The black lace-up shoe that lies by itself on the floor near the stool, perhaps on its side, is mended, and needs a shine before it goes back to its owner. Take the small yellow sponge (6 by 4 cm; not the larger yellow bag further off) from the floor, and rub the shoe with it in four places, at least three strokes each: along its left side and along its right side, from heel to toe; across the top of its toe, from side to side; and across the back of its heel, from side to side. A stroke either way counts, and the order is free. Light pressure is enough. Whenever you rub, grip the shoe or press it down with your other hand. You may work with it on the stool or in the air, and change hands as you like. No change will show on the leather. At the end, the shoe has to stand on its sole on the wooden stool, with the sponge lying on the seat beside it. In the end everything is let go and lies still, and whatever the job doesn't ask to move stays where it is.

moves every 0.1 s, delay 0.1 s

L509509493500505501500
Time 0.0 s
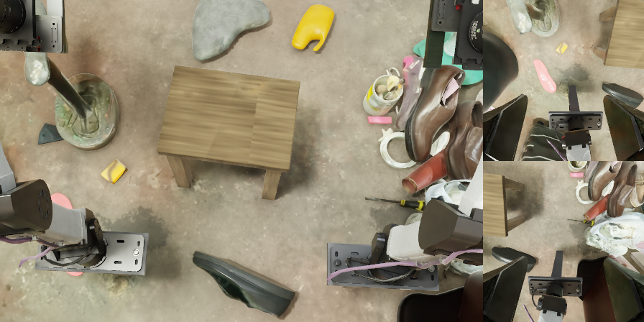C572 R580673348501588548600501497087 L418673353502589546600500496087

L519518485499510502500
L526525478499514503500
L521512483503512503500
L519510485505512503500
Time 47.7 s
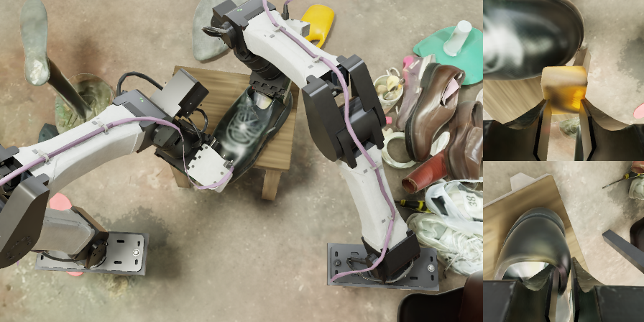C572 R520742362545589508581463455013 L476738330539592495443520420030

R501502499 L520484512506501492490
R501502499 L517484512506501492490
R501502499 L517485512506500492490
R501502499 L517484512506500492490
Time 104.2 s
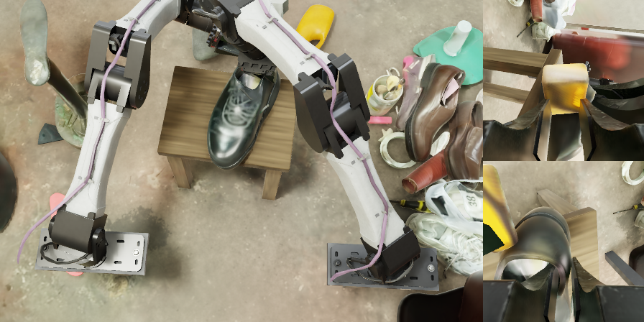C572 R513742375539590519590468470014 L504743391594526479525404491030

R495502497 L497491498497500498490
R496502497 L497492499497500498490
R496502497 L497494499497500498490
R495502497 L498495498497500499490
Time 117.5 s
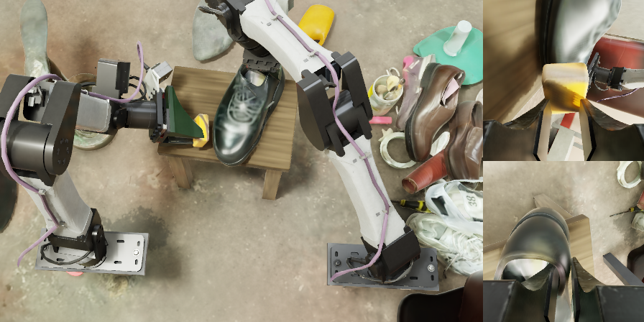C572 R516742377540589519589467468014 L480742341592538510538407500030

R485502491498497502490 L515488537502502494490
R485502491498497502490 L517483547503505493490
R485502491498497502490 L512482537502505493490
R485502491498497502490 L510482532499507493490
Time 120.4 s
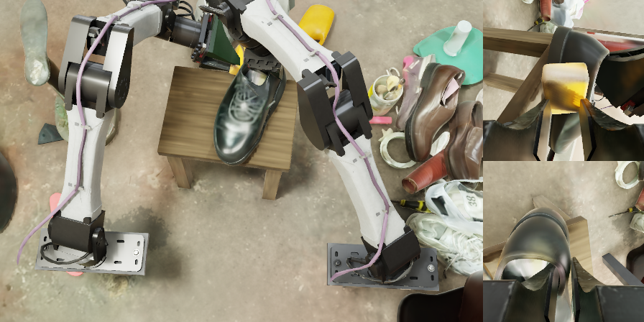C572 R517742377541589519588466468014 L496743383594531487530405492030

R482502490498497503490 L499487497497502494490
R482502490498497503490 L500490497498501495490
R482502490498497503490 L500494498499501497490
R483502490498497503490
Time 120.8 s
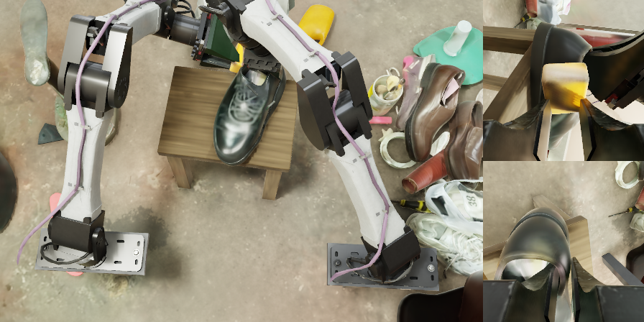C572 R517742377541589519588466468014 L497739382596523484522403494030

R483502490498497503490 L499505501501499503490
R483502490498497503490 L499506502502499504490
R484502491498497503490 L499507503502499504490
R484502491498497503490 L499507503502499504490
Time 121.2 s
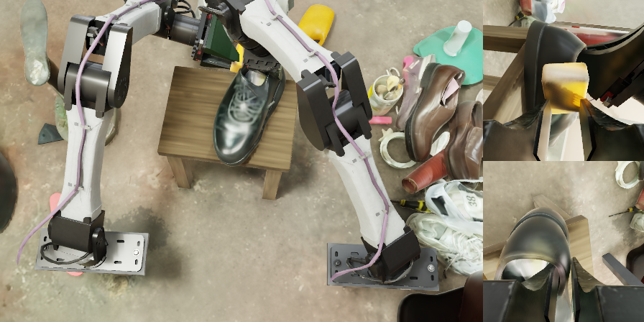C572 R516742377541589519588466468014 L497738382596522484522402495030

R484502491498497503490 L499506503503499504490
R484502491498497503490 L499506503503499504490
R484502491498497503490 L499505503503499503490
R484502491498497503490 L500504503503499502490
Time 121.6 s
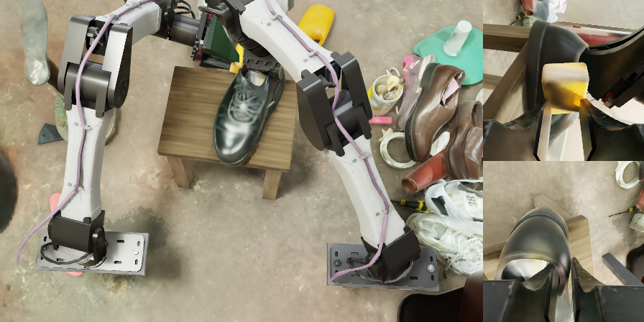C572 R516742377541589519588466468014 L496739382596524484523403495030

R484502491498497503490 L500503502
R484502491498497503490 L500502502
R484502491498497503490
R484502491498497503490
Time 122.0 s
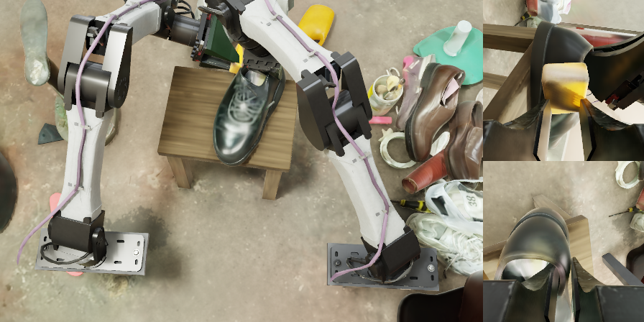C572 R516742377541589519588466468014 L496740382595526485525403495030

R484502491498497503490
R484502491498497503490
R484502491498497503490
R484502491498497503490
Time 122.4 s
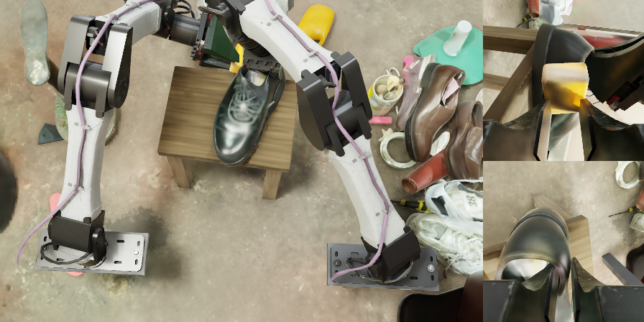C572 R516742377541589519588466468014 L496740383595526485525403493030

R484502491498497503490 L500499498
R484502491498497503490 L500499498
R484502491498497503490 L499498498
R484502491498497503490 L499498498
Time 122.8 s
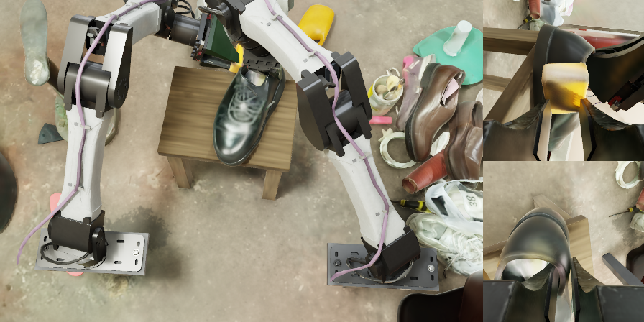C572 R516742377541589519588466468014 L496740383595526485525404493030

R484502491498497503490 L500498498
R484502491498497503490 L511499508495500499490
R484502491498497503490 L522500519491499499490
R484502491498497503490 L532502529489499498490
R484502491498497503490 L531505524491500498490
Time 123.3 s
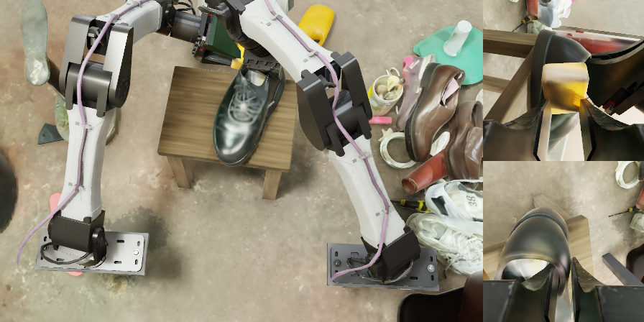C572 R516742377541589519588466468014 L499739388596525486525403497030

R492496495497498502490 L512501518492501498490
R500489500497500502490 L492493518493500499490
R498486502497492501490 L479489513494498499490
R497483504498483501490 L471491503494495499490
